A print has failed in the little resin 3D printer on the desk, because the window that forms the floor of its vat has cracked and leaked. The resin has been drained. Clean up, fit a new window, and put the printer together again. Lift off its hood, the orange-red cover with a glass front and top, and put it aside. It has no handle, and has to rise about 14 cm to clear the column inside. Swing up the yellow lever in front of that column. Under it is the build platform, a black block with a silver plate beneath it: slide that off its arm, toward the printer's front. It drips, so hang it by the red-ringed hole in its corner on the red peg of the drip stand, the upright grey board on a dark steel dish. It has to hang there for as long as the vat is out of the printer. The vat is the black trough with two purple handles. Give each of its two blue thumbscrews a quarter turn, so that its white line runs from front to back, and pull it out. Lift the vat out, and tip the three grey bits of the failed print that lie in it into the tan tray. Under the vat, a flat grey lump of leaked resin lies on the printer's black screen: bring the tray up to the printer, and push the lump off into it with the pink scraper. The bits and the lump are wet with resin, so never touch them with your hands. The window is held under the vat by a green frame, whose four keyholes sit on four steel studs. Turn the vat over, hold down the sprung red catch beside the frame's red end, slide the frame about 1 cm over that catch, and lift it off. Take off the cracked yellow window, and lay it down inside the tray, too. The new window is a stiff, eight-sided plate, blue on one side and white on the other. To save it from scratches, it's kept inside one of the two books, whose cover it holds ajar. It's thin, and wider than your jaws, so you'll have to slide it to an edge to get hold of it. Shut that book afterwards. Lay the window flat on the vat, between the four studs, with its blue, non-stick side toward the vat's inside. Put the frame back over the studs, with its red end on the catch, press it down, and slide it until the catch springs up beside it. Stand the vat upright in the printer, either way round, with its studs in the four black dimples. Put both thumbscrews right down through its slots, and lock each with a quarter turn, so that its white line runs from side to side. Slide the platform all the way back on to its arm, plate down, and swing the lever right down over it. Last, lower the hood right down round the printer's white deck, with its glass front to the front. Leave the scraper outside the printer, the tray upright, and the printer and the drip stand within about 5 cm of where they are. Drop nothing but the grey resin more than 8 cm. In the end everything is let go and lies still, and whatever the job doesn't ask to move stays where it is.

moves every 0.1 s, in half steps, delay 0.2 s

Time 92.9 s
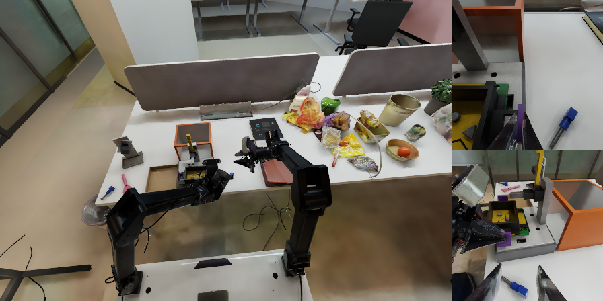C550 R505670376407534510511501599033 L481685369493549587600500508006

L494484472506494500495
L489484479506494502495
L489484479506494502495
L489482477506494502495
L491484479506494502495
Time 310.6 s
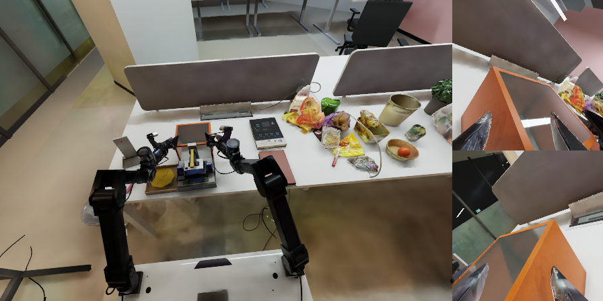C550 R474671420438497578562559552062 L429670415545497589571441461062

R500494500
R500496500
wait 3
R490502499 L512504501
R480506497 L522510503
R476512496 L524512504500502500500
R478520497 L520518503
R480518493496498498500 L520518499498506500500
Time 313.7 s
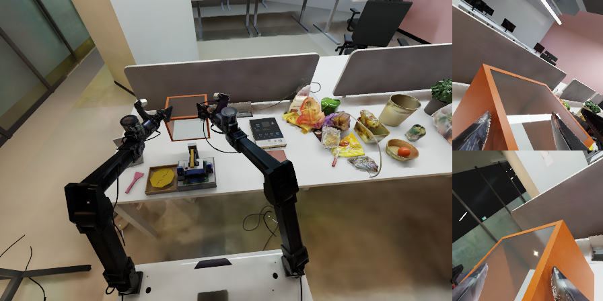C550 R471621418438495579562559552064 L433621415546495589572443460064

R437484450506472500500 L568488472504528500500
R437486450506472500500 L568490474504528500500
R439484450506472502500 L568486474506528500500
R439482450506472502500 L568486472506528500500
R437482450508472503500 L568486472506528500500
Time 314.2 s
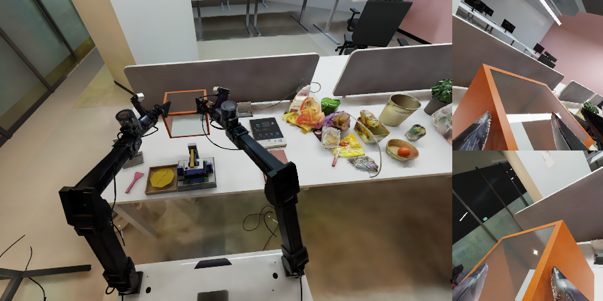C550 R471618418438495578561559552064 L433618414546495589572443460064

R437482450508472501500 L568486474506528498500
R443484422508472501500 L568486444506528498500
R451486393506472502500 L570488412506528498500
R449474396508472503500 L570478416508528499500
R453458393514474507500 L568466414512526499500
R455464385514474507500 L566472406510526499500
R455470399512472505500 L563480420508526499500
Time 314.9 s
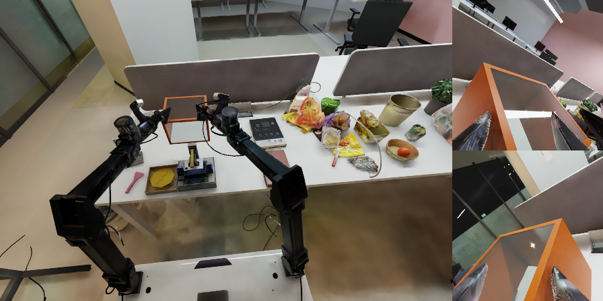C550 R472620408438497578562559551064 L434619403546496589572442460064

R455470399512472505500 L561478420510526499500
R459472389510472505500 L562482408508526499500
R459472399510474505500 L559482420508526499500
R461468399512474505500 L559478420508526499500
R463474393510474505500 L558486412508526499500
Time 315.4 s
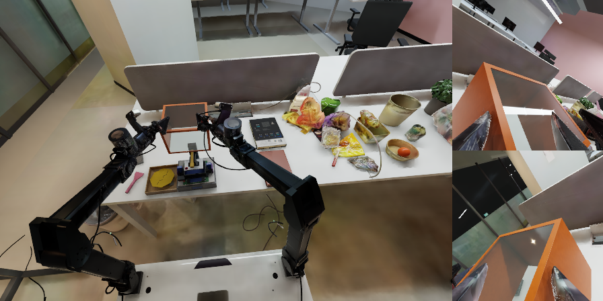C550 R473620392438497578562559552064 L436618388545495589571442461064

R460476403510474503500 L557486422506524498500
R462476407510474505500 L555486425506524498500
R464484403508474505500 L555496419506524498500
R461502419508474505500 L552516437504526498500
R460516441510474505500 L551528459506526498500
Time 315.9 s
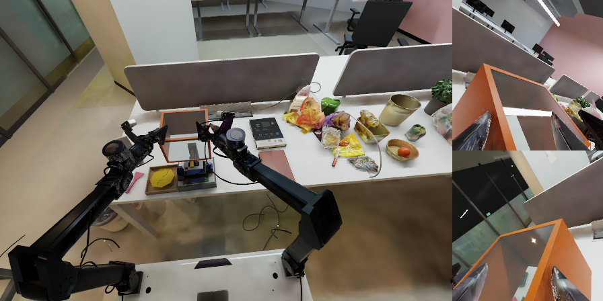C550 R475620378437497578562559552064 L438619374544494589571442461064

R457534457510474505500 L550544475506526498500
R457540459510474505500 L549550479506526498500
R454536461510476507500 L547544481508526499500
R454528461510474507500 L547538479508526499500
R455516459512474507500 L548524477510526499500
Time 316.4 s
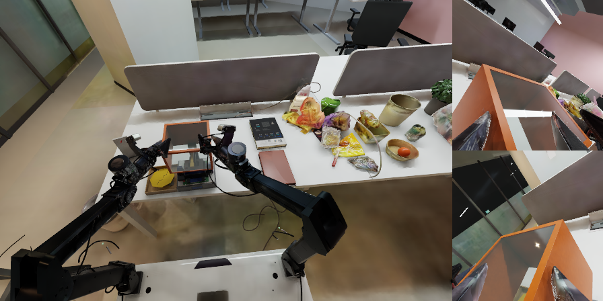C550 R476633376437498578562559552064 L438633371545496589571442462064

R455496459512474507500 L546504477510526499500
R455492459510474507500 L545500479510526499500
R455494459510474507500 L547502479510526499500
R455502459510474505500 L548508477508526499500
R454500461508474505500 L546506477506526498500
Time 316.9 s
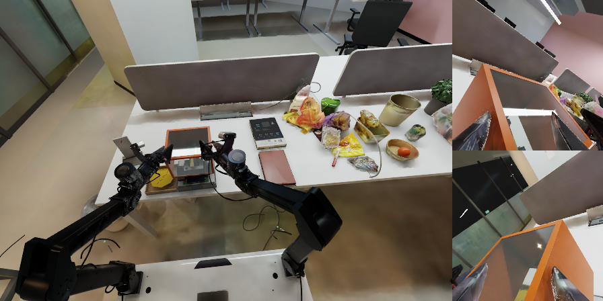C550 R476639375438496578562559552064 L438639371545494589571442461064

R455496459508474505500 L545500479506526498500
R455494459510474505500 L547498479508526499500
R454496461508474505500 L548500477508526499500
R454496461508474505500 L548500477508526499500
R455488459508474505500 L545494479508526499500
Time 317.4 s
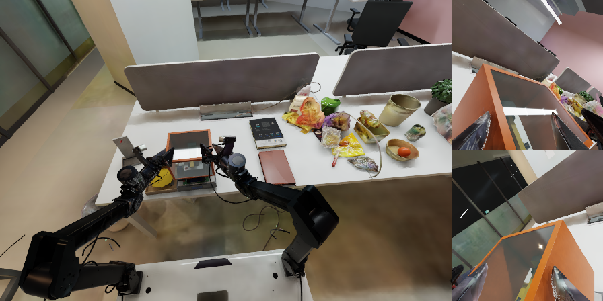C550 R476644375438496578562559552064 L438644371544494589571442461064

R455484459508474505500 L547488479506526498500
R454482461508474505500 L547484479506526498500
R454482461508474505500 L548486477506526498500
R454482461508474505500 L548484477506526498500
R454480461508474505500 L547484479506526498500
R454480461508474505500 L547486479506526500500
R454482461508474505500 L548484477506526498500
R455486455508472505500 L546490473506526498500
R455492451508472505500 L546496469506526498500
R455504453508474505500 L546508469506526500500
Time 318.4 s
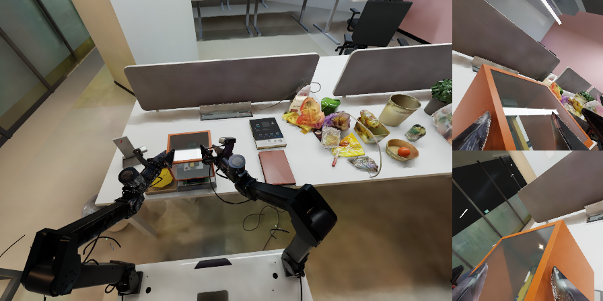C550 R476645375438496578562559552064 L438645371544494589571442461064

R455510457510474505500 L548514473508526499500
R456520461510474505500 L547524479508526499500
R456526461508474505500 L547530479508526499500
R456508461508474505500 L547512479508526499500
R456498461510474505500 L547500479510526499500
